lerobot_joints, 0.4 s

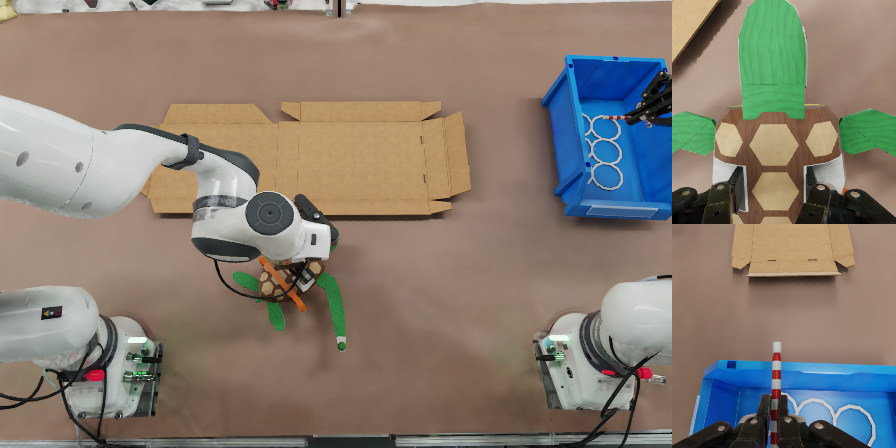R joints -9 -7 -17 -132 27 111 -127, 445 -614 242, 0 49 -87, 100 0 0, 7. L joints 7 12 -71 -148 33 150 -45, 164 119 80, 0 0 -100, -74 -68 0, 47. Camera -96 21 1036, 36 0 -93, -1 -100 0
{"right_j1.pos": -8.6, "right_j2.pos": -6.6, "right_j3.pos": -16.6, "right_j4.pos": -132.0, "right_j5.pos": 27.4, "right_j6.pos": 111.5, "right_j7.pos": -127.2, "right_grip.pos": 8, "left_j1.pos": 6.6, "left_j2.pos": 11.8, "left_j3.pos": -71.5, "left_j4.pos": -148.2, "left_j5.pos": 32.6, "left_j6.pos": 150.3, "left_j7.pos": -44.6, "left_grip.pos": 54}

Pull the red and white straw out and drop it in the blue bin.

{"right_j1.pos": -11.6, "right_j2.pos": 2.0, "right_j3.pos": -19.6, "right_j4.pos": -124.5, "right_j5.pos": 29.9, "right_j6.pos": 109.5, "right_j7.pos": -131.2, "right_grip.pos": 1, "left_j1.pos": 6.6, "left_j2.pos": 11.8, "left_j3.pos": -71.5, "left_j4.pos": -148.2, "left_j5.pos": 32.6, "left_j6.pos": 150.3, "left_j7.pos": -44.6, "left_grip.pos": 8}
